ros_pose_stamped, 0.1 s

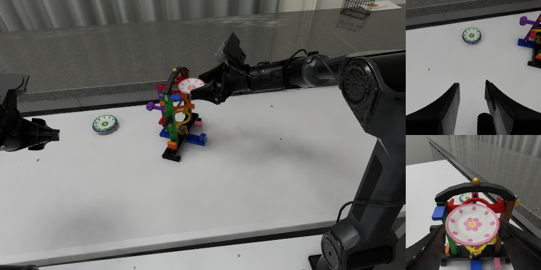R 388 -63 206, 35 87 -35, 92 -38 -1, 61. L 240 263 226, 70 -5 -71, -13 -99 -6, 32. Camera -172 -31 582, 72 -4 -70, -9 -99 -4
right_pose: {position: {x: 0.3883, y: -0.0631, z: 0.2060}, orientation: {x: -0.683, y: -0.455, z: -0.473, w: 0.321}}
right_gripper: {position: 0.0614}
left_pose: {position: {x: 0.2403, y: 0.2625, z: 0.2262}, orientation: {x: -0.922, y: 0.071, z: -0.380, w: 0.002}}
left_gripper: {position: 0.0315}

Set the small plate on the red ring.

right_pose: {position: {x: 0.3998, y: -0.0510, z: 0.2096}, orientation: {x: -0.681, y: -0.453, z: -0.479, w: 0.318}}
right_gripper: {position: 0.0547}
left_pose: {position: {x: 0.2403, y: 0.2625, z: 0.2264}, orientation: {x: -0.922, y: 0.072, z: -0.381, w: 0.002}}
left_gripper: {position: 0.0326}
